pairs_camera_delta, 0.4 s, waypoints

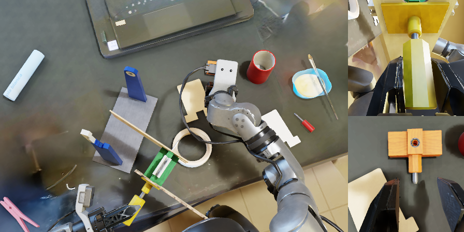R 117 -76 1002, 8 -39 92, 99 13 -2, 40. L -79 190 820, 91 -41 10, 5 -13 -99, 26. Camera 979, 0 -30 -95

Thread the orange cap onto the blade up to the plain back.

R: position x=+1 y=-4 z=-2 rotation rx=+0.8 ry=+1.0 rz=-0.7 grip=+1 | L: position x=+0 y=+0 z=+0 rotation rx=+0.1 ry=+0.0 rz=+0.0 grip=-26
